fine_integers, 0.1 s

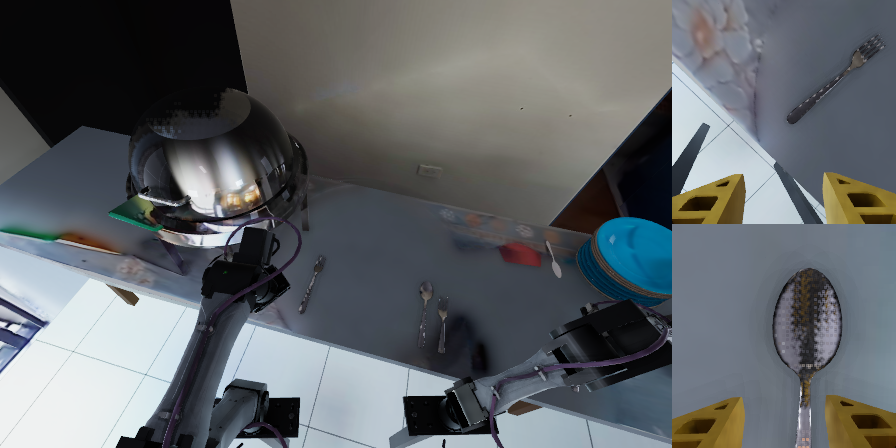R 139 -584 36, 30 -5 -95, -28 -96 -4, 36. L 225 193 190, 40 -6 -91, 53 -80 29, 36. Camera -115 68 850, 63 -3 -77, -2 -100 3
13857,-58400,3572,30694,-4414,4856,3615,22532,19345,19042,27599,9036,5538,3553

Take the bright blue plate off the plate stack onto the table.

14323,-58729,5920,30269,-4241,5235,3630,22520,19347,19030,27600,9037,5537,3594
